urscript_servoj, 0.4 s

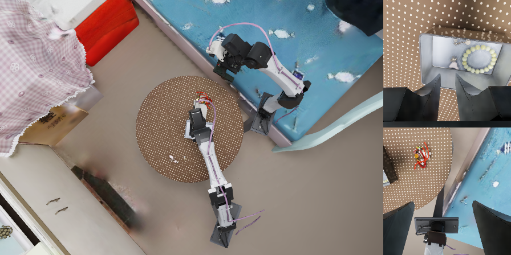R joints -11 85 110 -86 -6 -10, 279 -354 307, 48 2 -88, 1 -100 -1, 87. L joints -52 130 120 -58 -1 19, 318 -75 99, 24 -28 -93, -93 -34 -13, 21. Camera 272 69 1405, 5 -11 -99, -93 -36 -1
servoj([-0.1938, 1.4914, 1.9207, -1.5052, -0.1058, -0.1717]) # right
rq_move(0) # right
servoj([-0.9149, 2.2709, 2.0947, -1.0209, -0.0188, 0.3339]) # left
rq_move(193) # left

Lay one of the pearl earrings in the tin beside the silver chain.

servoj([-0.8277, 2.0096, 1.7477, -0.9540, -0.1952, -0.3326]) # left
rq_move(155) # left
